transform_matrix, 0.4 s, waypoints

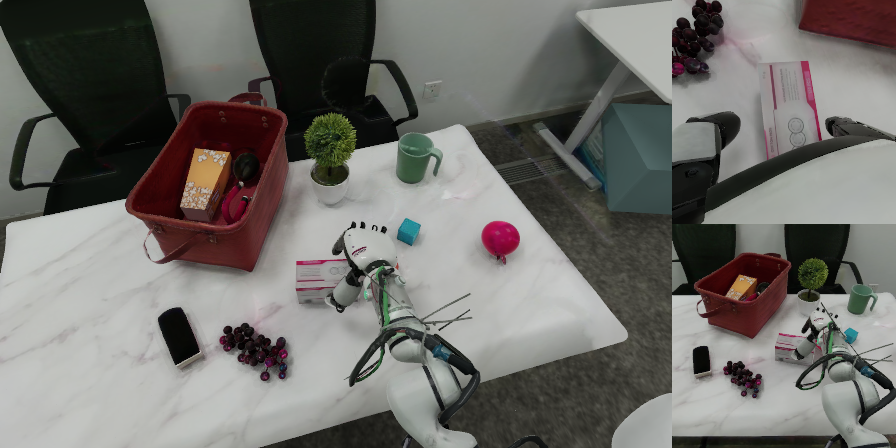R 466 25 91, 44 40 -80, 77 -63 12, 84, tips 7 34 159, 4 144 168, -5 87 92, -23 87 84, -42 90 82. Camera 158 229 764, 49 -33 -81, -57 -82 -1
matrix: 0.459 0.769 0.445 0.466 0.669 -0.629 0.397 0.025 0.585 0.115 -0.803 0.091; gripper: 0.084; thumb: 0.007 0.034 0.159; index: 0.004 0.144 0.168; middle: -0.005 0.087 0.092; ring: -0.023 0.087 0.084; little: -0.042 0.090 0.082

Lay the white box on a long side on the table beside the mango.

matrix: 0.501 0.849 0.166 0.480 0.830 -0.526 0.184 0.031 0.244 0.045 -0.969 0.079; gripper: 0.090
